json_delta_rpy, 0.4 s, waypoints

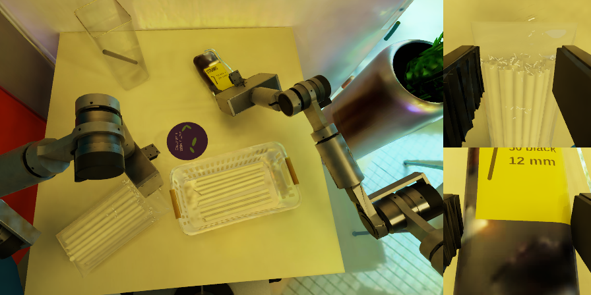R 598 -126 69, 59 29 -76, 44 -90 0, 63. L 341 105 148, -5 6 -100, -81 -58 0, 40. Camera 190 -35 750, 32 -8 -94, -9 -99 5

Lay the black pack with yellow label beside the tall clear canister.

{"right": {"position": {"x": 36.5, "y": 81.1, "z": -9.9}, "rotation": {"roll": 0.4, "pitch": -0.6, "yaw": 1.4}, "grip": 0.85}, "left": {"position": {"x": -0.1, "y": 0.0, "z": -0.1}}}
